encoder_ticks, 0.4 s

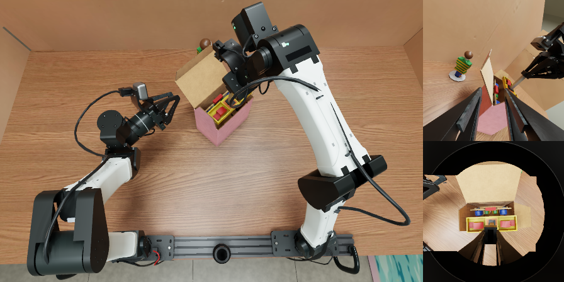R joints 26 118 134 -83 -6 -13, 401 -36 262, 31 27 -91, 65 -76 0, 20. L joints 2 92 35 56 47 -35, 400 133 215, 69 -72 0, -59 -56 58, 39. Camera 55 32 784, 35 -1 -94, -3 -100 0
2345,3391,3569,1104,1975,1896,20,2068,3093,2442,2687,2586,1654,39

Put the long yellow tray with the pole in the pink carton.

2344,3374,3518,1132,1972,1895,7,2068,3093,2442,2687,2586,1654,40
